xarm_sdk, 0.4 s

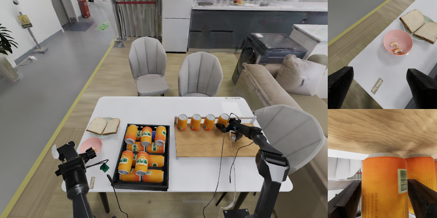R 576 -311 109, 73 48 -48, -56 83 -2, 66. L 241 464 229, 50 43 -75, 65 -76 -1, 83. Camera -82 75 895, 70 0 -71, 1 -100 1
right.set_servo_cartesian([576.2, -310.8, 108.9, -177.9, 61.3, -144.3])
right.set_gripper_position(670)
left.set_servo_cartesian([241.3, 464.2, 228.8, -179.3, -41.4, 39.8])
left.set_gripper_position(850)

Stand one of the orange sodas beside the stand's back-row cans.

right.set_servo_cartesian([574.5, -310.1, 98.4, -178.9, 60.7, -145.1])
right.set_gripper_position(823)
